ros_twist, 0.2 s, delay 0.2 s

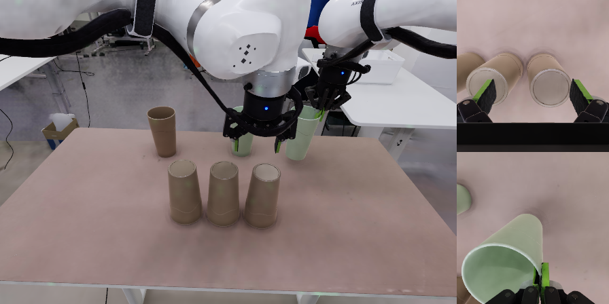R 587 -268 188, 0 9 -100, -2 -100 -9, 4. L 383 -63 212, 18 0 -98, -1 -100 0, 83. Camera -79 4 555, 79 -1 -61, 1 -100 3

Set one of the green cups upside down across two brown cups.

right_twist: {linear: {x: -0.039, y: 0.056, z: 0.046}, angular: {x: 0.44, y: -0.06, z: 0.00}}
right_gripper: {position: 0.000}
left_twist: {linear: {x: 0.058, y: 0.082, z: 0.070}, angular: {x: -0.39, y: 0.04, z: -0.01}}
left_gripper: {position: 0.083}
